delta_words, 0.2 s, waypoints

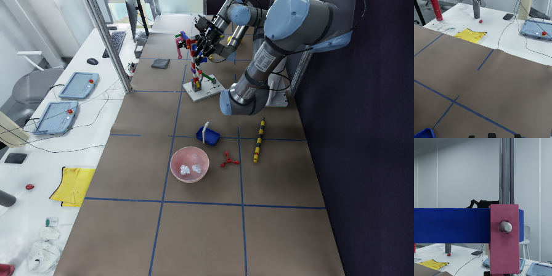R -191 735 1257, -89 -1 -45, -45 -1 89, 18. L -59 644 989, -61 72 -33, -47 1 89, 44. Camera 1016, -1 82 58, 100 2 0

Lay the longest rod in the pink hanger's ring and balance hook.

R right 0 open 1 L left 24 up 27 near 12 tipnear 1 open 1
